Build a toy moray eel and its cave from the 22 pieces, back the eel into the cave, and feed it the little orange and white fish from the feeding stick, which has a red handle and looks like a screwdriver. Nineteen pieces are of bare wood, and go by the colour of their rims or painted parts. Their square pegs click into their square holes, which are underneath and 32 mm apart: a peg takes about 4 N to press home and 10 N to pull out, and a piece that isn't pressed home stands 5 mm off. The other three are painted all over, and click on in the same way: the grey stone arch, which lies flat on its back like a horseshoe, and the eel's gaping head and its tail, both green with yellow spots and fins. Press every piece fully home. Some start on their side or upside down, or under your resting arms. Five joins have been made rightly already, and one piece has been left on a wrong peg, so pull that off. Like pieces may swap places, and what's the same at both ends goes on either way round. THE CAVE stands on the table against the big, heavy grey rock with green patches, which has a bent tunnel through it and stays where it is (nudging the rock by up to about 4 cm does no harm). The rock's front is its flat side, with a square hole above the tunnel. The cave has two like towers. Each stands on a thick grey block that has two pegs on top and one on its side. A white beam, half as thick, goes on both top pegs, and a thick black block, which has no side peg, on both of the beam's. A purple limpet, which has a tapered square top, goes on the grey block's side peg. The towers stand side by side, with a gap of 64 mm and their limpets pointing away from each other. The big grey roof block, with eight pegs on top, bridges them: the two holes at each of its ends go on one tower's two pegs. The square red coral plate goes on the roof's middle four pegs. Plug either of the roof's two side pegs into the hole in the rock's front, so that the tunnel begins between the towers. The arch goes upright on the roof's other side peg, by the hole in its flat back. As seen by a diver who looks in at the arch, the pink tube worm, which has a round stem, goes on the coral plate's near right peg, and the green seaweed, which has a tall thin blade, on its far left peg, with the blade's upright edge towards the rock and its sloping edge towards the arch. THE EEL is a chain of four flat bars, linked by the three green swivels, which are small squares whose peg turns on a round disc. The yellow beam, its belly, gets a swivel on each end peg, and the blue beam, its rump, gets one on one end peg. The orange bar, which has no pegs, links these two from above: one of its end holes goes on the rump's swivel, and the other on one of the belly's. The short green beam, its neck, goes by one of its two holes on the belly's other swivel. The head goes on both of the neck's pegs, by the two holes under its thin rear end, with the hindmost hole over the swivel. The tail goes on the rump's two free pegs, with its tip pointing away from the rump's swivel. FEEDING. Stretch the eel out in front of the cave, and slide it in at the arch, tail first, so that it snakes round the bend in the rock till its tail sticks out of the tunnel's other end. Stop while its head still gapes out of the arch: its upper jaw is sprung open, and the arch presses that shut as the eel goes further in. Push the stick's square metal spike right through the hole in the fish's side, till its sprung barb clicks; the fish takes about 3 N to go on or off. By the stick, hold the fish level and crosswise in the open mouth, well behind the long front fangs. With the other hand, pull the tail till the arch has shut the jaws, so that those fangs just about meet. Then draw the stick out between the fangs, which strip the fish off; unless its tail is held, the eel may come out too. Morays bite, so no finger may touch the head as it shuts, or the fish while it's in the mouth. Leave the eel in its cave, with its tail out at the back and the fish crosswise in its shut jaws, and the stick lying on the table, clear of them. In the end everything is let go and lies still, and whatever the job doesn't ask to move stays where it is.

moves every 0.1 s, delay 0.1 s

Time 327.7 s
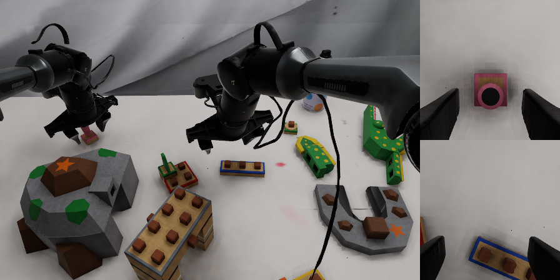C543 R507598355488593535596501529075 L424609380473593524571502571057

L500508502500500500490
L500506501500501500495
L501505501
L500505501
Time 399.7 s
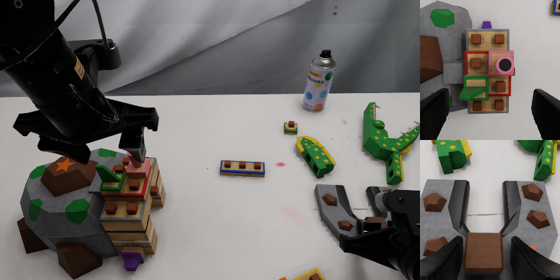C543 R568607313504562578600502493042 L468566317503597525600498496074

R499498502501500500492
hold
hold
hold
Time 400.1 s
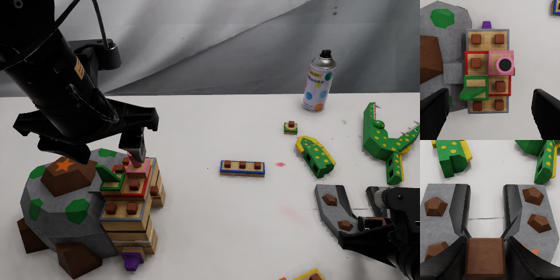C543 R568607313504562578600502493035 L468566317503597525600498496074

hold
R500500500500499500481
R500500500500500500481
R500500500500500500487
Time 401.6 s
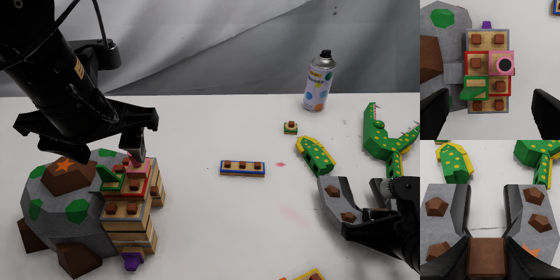C543 R567600314503561579600505493030 L468566317503597525600498496074

R467471508498498521490
R464476508497499523490
R463477508496500524490
R463478508495501524490
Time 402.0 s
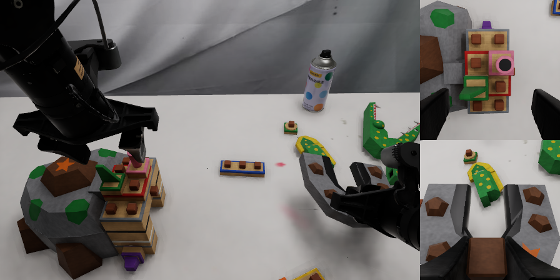C543 R558590317489561578596526493030 L468566317503597525600498496074

R463478508494501524490
R463479507493501524490
R463479505491501524490
R463480504490501523490
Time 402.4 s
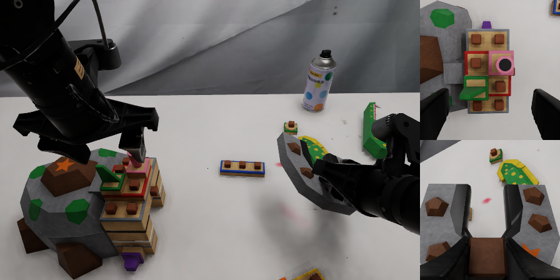C543 R547583320475561575586550488030 L468566317503597525600498496074

R463482503489501522490
R464485502487502521490
R464488501485502521490
R465490500484502520490
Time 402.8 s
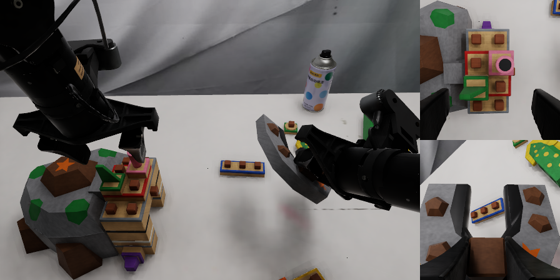C543 R535576323461562568569569477030 L468566317503597525600498496074

R466491499483502518490
R467494498483502517490
R468495498482503516490
R469497497481503515490
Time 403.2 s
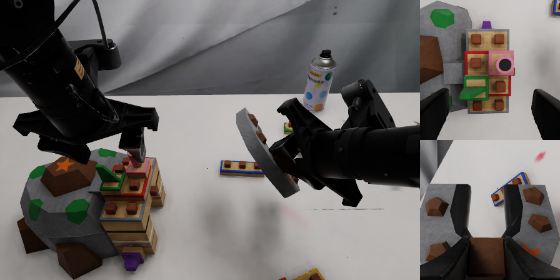C543 R526573323452564560555575463030 L468566317503597525600498496074

R469498496480504516490
R471500495480504514490
R471501494480504513490
R472502493479504513490
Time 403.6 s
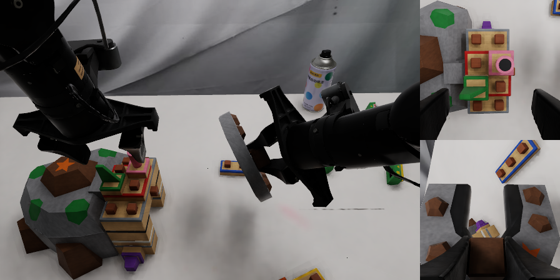C543 R517573324445567550539574445030 L468566317503597525600498496074

R473504492478504512490
R473506492477505511490
R473506491477506510490
R475508490477506509490
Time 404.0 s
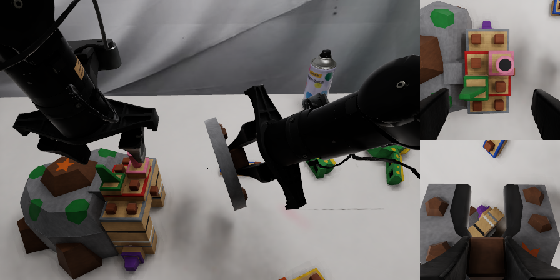C543 R509574323440570537524561425030 L468566317503597525600498496074

R476509489477506508490
R477511489476506507490
R477512488476506507490
R478513487476506506490
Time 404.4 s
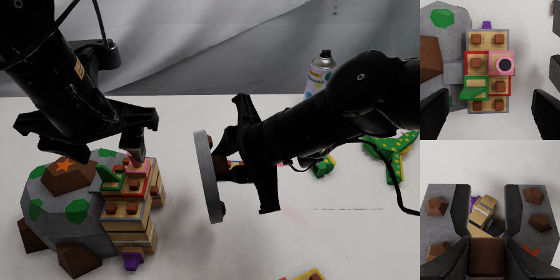C543 R503578322437573527515545412030 L468566317503597525600498496074

R479514487475507505490
R480516486475507504490
R481517486476507503490
R487512488483505502490
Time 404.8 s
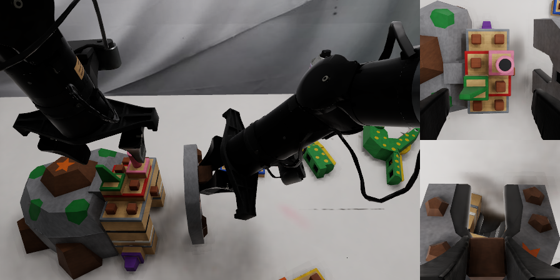C543 R497583320437576515504523403030 L468566317503597525600498496074

R489511489486504501490
R489510490488503501490
R489510491489502501490
R490509491490502501490
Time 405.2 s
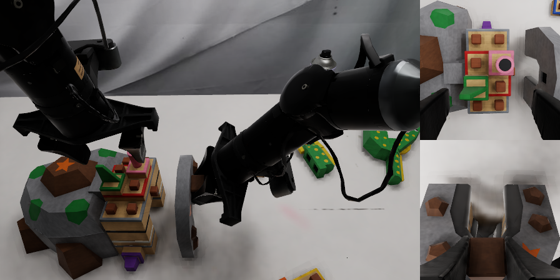C543 R494588318437577509497509400030 L468566317503597525600498496074

R492507491492501500490
R491503493494500500490
R489501494496499501490
R489500494497499501490
